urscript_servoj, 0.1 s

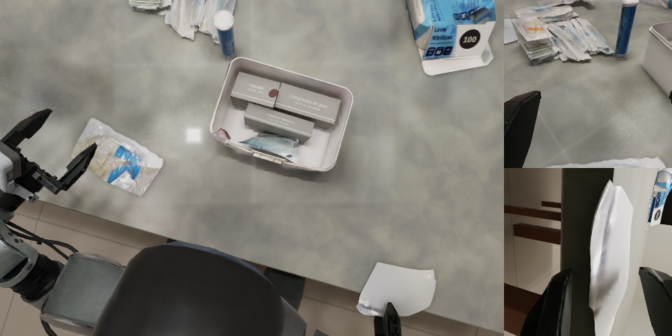R joints 41 -44 6 28 -71 -24 -66, 29 -303 7, 90 21 -38, 37 8 92, 40. L joints 11 18 79 -41 -23 51 -82, 158 289 172, 91 -32 -25, -32 -95 3, 82. Camera 157 4 695, 7 2 -100, 31 -95 0
servoj([0.7119, -0.7613, 0.1100, 0.4863, -1.2337, -0.4230, -1.1524]) # right
rq_move(129) # right
servoj([0.1866, 0.3190, 1.3709, -0.7182, -0.3939, 0.8872, -1.4235]) # left
rq_move(0) # left

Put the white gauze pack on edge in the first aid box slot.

servoj([0.7119, -0.7613, 0.1100, 0.4863, -1.2332, -0.4230, -1.1534]) # right
rq_move(136) # right
